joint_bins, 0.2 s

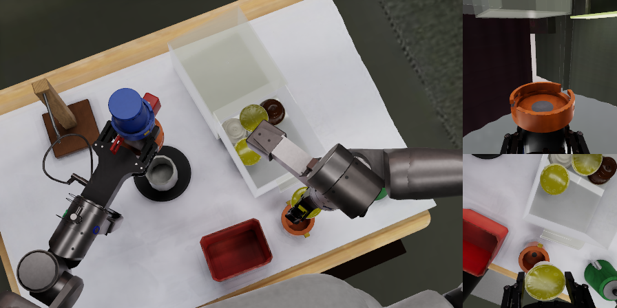R joints 38 65 -77 -131 117 46 -66, 237 -188 140, 11 6 -99, 43 -90 -1, 55. L joints -27 52 72 -101 135 25 -2, 428 28 262, 64 -77 -1, 77 64 0, 48. Camera 97 9 1214, 24 -10 -97, -39 -92 0

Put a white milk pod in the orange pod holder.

125 128 122 127 118 127 131 162 128 128 128 128 128 128 128 122
